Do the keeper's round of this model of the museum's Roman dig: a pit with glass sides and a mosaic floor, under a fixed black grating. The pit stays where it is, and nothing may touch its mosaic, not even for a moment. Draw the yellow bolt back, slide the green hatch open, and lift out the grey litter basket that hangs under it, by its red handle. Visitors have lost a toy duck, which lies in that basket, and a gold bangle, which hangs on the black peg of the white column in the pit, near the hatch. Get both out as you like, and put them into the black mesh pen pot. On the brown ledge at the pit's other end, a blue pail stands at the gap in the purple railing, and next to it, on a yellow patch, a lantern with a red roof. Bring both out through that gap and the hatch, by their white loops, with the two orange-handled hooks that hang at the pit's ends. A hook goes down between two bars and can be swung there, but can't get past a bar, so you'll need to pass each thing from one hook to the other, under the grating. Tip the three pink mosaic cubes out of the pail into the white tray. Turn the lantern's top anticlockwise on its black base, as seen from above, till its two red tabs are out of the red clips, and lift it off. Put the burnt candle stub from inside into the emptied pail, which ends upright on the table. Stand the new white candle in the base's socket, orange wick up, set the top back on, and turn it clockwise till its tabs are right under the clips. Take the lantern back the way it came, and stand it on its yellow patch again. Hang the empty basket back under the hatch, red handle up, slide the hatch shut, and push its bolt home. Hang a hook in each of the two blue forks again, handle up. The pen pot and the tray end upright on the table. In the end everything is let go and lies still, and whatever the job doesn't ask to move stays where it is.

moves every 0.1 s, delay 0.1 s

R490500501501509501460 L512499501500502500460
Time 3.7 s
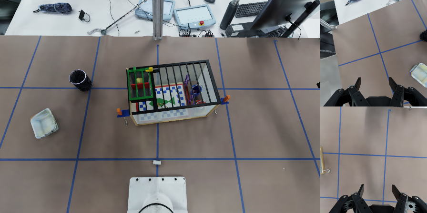C569 R679640327501600497600500505088 L286643330487598514594517471088

R479499501502519502460 L524498502499504500460
R461498502503534504460 L548496503499509500460
R445497503505547506490 L568494504498512500490
R436497503505556507460 L589492506497516499463
R430497504506560508464 L604491507497519499478
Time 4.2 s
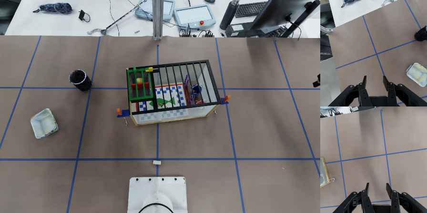C569 R672640328498600500598502480052 L295642331488598513592516466052

R428497504506562508475 L614490508496520499487
R427496503506563508475 L619490508496521499487
R427496503506564508488 L621490508496522499500
R426496504506565509500 L621490508496522499500
R425496504506566509500 L621490507497522499500
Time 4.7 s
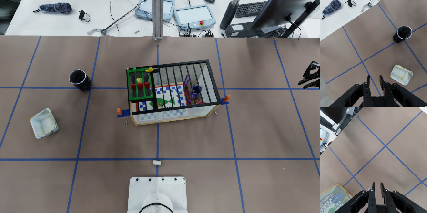C569 R650639329493599510563512423022 L332639334492599511582513445035

R424496504506567509500 L621489507497522499500
R423497504506568510500 L622489507497522499500
R422497504505569511500 L622489507497522499500
R422497504505569512500 L622490507496521499500
R422498504504569513500 L621490507496521499500
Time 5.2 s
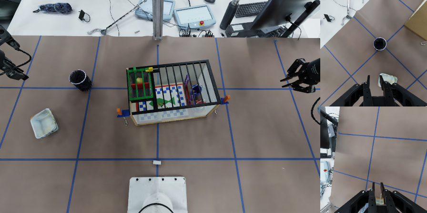C569 R629638330494598519503520402022 L368636337495599509568510427035

R422499504503569515500 L621492507496521499500
R423499504503568516500 L621493507497521500500
R424500504502567517500 L621495507497520500500
R425501503502566518500 L621497507497520500500
R427501503501565518500 L621498507497519499500
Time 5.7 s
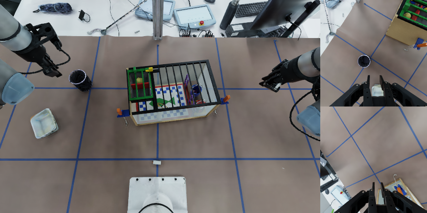C569 R609638331496597525442518420022 L400634339497600507553507415035

R428502503501563518500 L622500507497519499500
R446501502501548514500 L593500505497514499500
R462500501501532510500 L564500503498509500500
R478500500501518506500 L537500501499505500500
R489499500501509503500 L518500500
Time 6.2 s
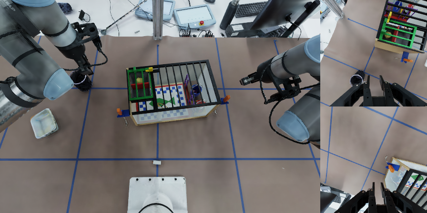C569 R591639332496596529407507464022 L431634341499600504538504408035

R494499500500504501500 L509500500
R497499500 L504500500
R498499500 L502500500
hold
hold
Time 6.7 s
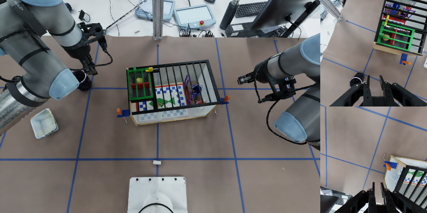C569 R589639332496595529405505470022 L434634341499600504537504407035

hold
hold
R488500500501510504500 L530501502499505500500
R477501501501520507500 L559503504498509500500
R478500501501519506500 L586503505498513499500
R482500501501516505500 L603504506497515499500
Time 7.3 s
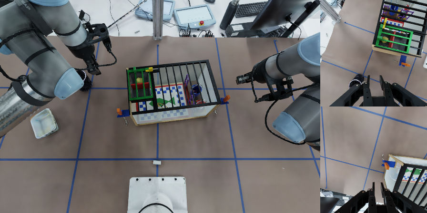C569 R587639332496595530403503476022 L440634341499600503534504406035

R490500501500510503500 L609504506497516499500
R495501501500505501500 L610503506497516499500
R498501501 L596502506498514500500
L581502505498511500500
L556501503499508500500
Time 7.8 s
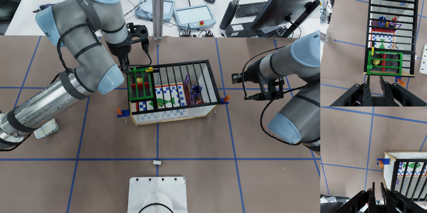C569 R583639332496595531401500487022 L471636343500600500518501402035

L535501502499505500500
L519500501
L509500500
L504500500
L502500500
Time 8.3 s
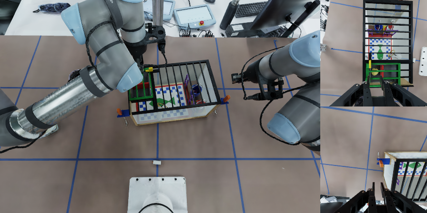C569 R583639333496595531401500487022 L482636344500600499513500401035

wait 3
L508504500
L515509500
L517513500
L516516500
L511521500
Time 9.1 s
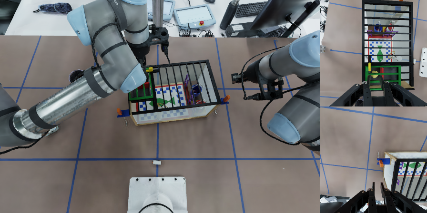C569 R583639333496595531401500487022 L485638344500600499513499401035

L506525500
L508519501
L511513501
L516508502
L522504503
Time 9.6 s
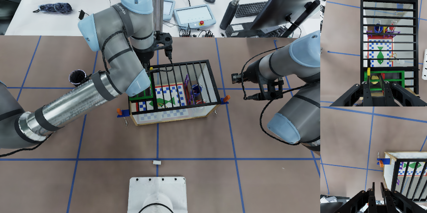C569 R583639333496595531401500487022 L488644344500600499513499401035

L521501503
L516500502
L510500501
L505500501
L498492500
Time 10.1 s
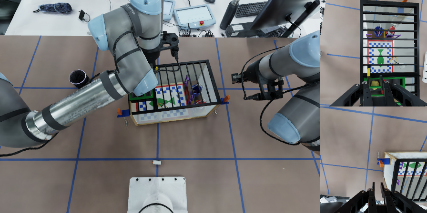C569 R583639332496595531401500487022 L493644345500600499513499401035

L492483499
L485479500
L477478502
L462485508
L451492513
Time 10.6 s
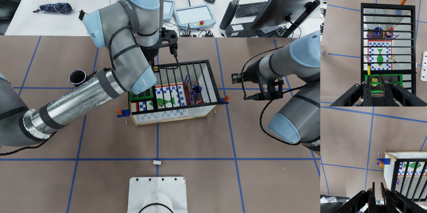C569 R583639332496595531401500487022 L491640345500600499512499401035

L448496515
L448498516
L460499512
L472499508
L483499505
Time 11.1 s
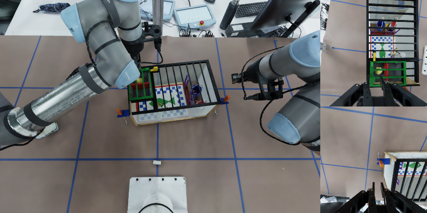C569 R583639332496595531401500487022 L477639348500600499512499401035

L490499503
L494499502
L496499502
L497499501
L497499501
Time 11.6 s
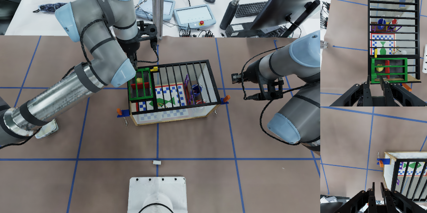C569 R583639332496595531401500487022 L475638349500600499513499401035

L498500501
L498500501
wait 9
L500509500
L500518500
L500523499
L500527498
L502521489
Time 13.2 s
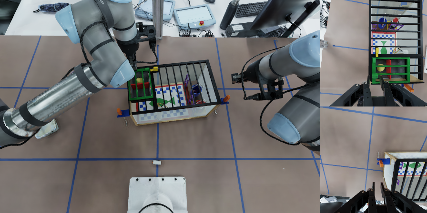C569 R583639332496595531401500487022 L474642350500600500513500401035

L503514480
L506508462
L508504447
L510502433
L511502424
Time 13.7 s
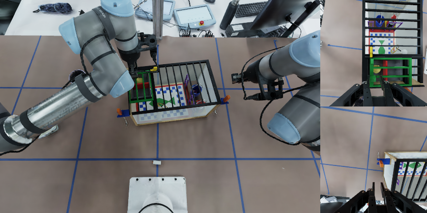C569 R583639332496595531401500487022 L475645341500600500513500401035

L512501420
L512501419
L510501429
L509500439
L506500458
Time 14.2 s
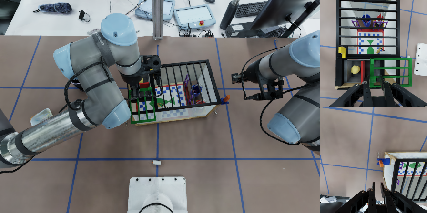C569 R583639332496595531401500487022 L479645318500600500513500401035

L504500473
L503500484
L502501491
L501489498
L500478504
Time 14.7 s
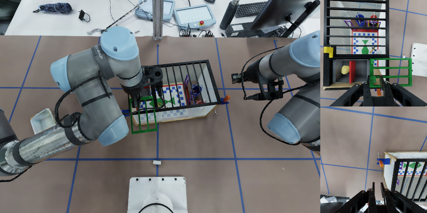C569 R583639332496595531401500487022 L480645311500600500513500401035

L498475513
L497474522
L492481540
L488488556
L486493563
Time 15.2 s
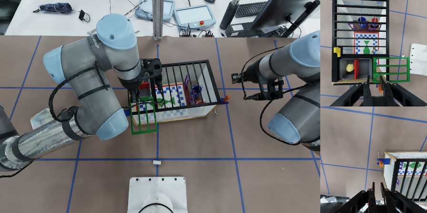C569 R583639332496595531401500487022 L478639317500600499513499401035

L486495565
L490497550
L493498534
L497498521
L499498512
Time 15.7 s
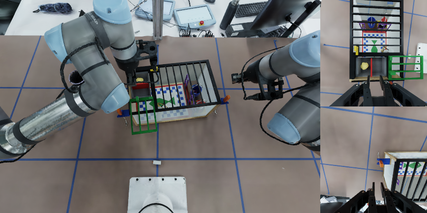C569 R583639332496595531401500487022 L475638331500600499513499401035

L500498507
L500499505
L500499504
L500499504
L500499504
L500499504
L500499503
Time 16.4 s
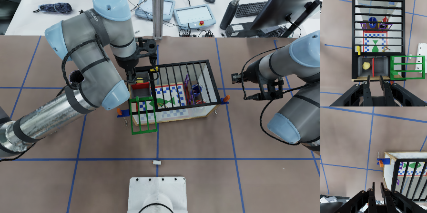C569 R583639332496595531401500487022 L475638332500600499513499401035

L500499502
hold
hold
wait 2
L505504501500500500492
L509509501500500500492
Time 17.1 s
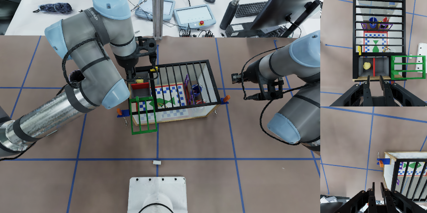C569 R583639332496595531401500487022 L475638333500600499513500401035

L512512502500500500492
L513515501
L514516500
L513516500
L511519500
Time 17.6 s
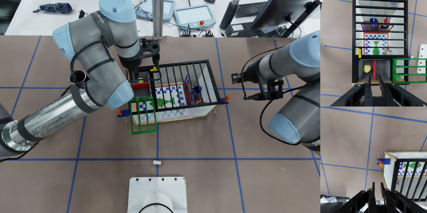C569 R583639332496595531401500487022 L478642334500600500513500401027

L509522500
L506527499
L504531499
L502528499
L500523498
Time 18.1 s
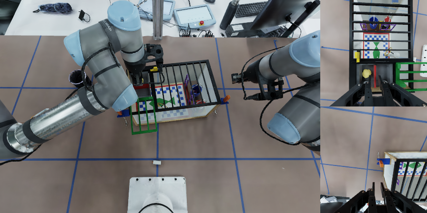C569 R583639332496595531401500487022 L480647334500600500513500401027

L500516498
L499510498
L499507498
L499505498
L499504499
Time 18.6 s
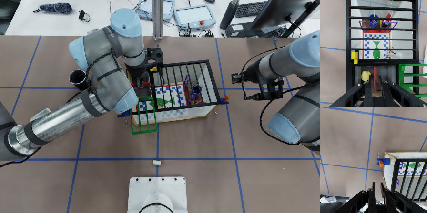C569 R583639332496595531401500487022 L480651334500600500513500401027

L499503499
L499503499
L500503498
L500502498
L500502498
L500502498
L499502499
L499502499
L499502499
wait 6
L500500500500500500474
L500499500500500500474
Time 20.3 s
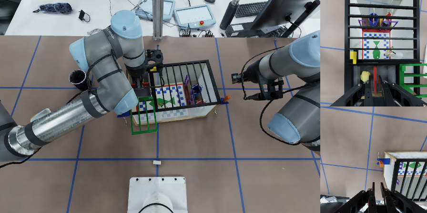C569 R583639332496595531401500487022 L480652334500600499513499401027

L500499500500500500474
hold
L500499500500500500490
L500500500500500500494
L500500500500500500494
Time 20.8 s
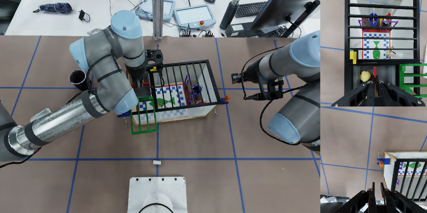C569 R583639332496595531401500487022 L480652334500600499513499401007

L500488500500500500494
L501477500
L501471500
L502467502
L501455502
L501444501
L498442504
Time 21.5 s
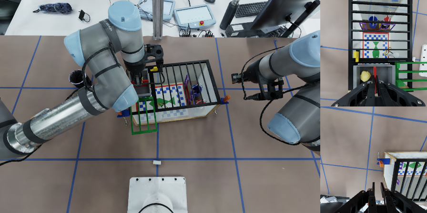C569 R583639332496595531401500487022 L480643334499600499513499401007

L495442507
L485456516
L476468524
L460482539
L446492551
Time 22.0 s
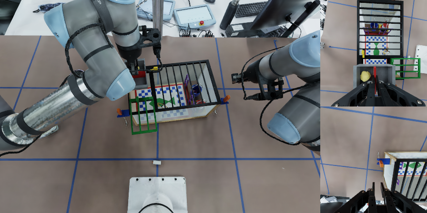C569 R583639332496595531401500487022 L477631337499600499513499401007

L432499563
L423502571
L419503575
L417504576
L424511570
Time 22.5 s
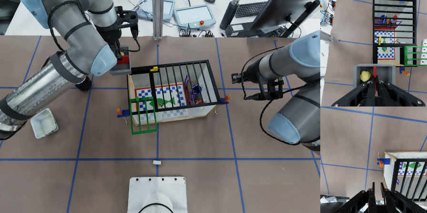C569 R583639332496595531401500487022 L458630355499600499513499401007

L431518563
L444534551
L455547541
L470567527
L481582517
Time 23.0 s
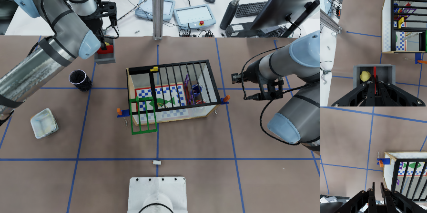C569 R583639332496595531401500487022 L438639373500600499513499401007

L490596509
L496606503
L498608501
L499608500
L499592499
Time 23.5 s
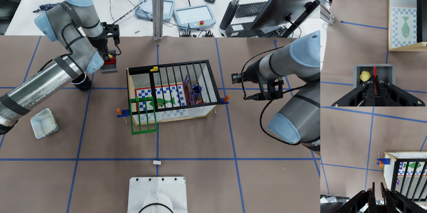C569 R583639332496595531401500487022 L436669376500600499513499401007

L499578499
L499556499
L501539500
L502525500
L502516500
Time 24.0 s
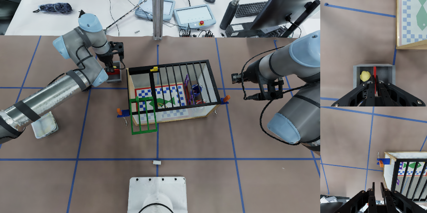C569 R583639332496595531401500487022 L435688375499600499513499401007

L502510500
L502505500
L502502501
L502501501
L502500501
